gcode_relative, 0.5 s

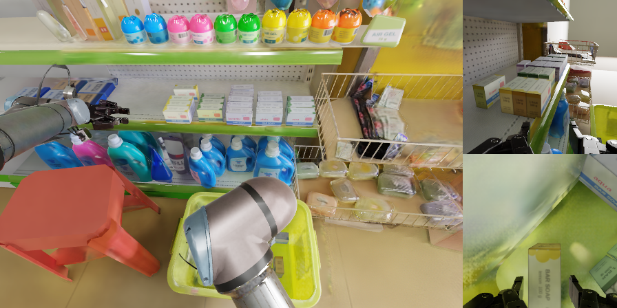R 295 140 55, -11 11 -99, 66 -73 -16, 56. L 630 440 619, 29 -90 -32, -96 -30 -2, 48. Camera 74 -20 1093, 64 10 -76, 10 -99 -5

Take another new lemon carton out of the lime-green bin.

T1 G91 G1 X0.0 Y0.0 Z0.0 A0.0 B0.0 C0.0 S56.8
T2 G91 G1 X-75.3 Y3.9 Z10.2 A10.3 B-13.4 C3.5 S48.0
